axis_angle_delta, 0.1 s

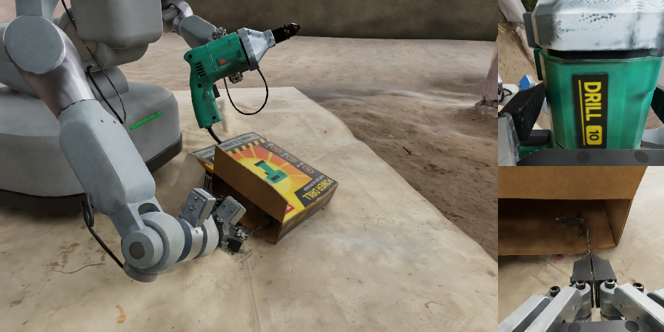R 407 -204 50, 28 85 -44, 90 -39 -20, 3. L 303 -49 408, 36 -93 11, -37 -3 93, 89. Camera 627 -885 532, -28 87 -41, 95 31 0

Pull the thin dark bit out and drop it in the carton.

right position: 1.7 3.4 -0.7; rotation: 0.03 -0.81 -0.58 2.5; gripper: 0.0
left position: -0.5 -0.3 0.6; rotation: -0.89 -0.14 -0.44 1.3; gripper: 5.0
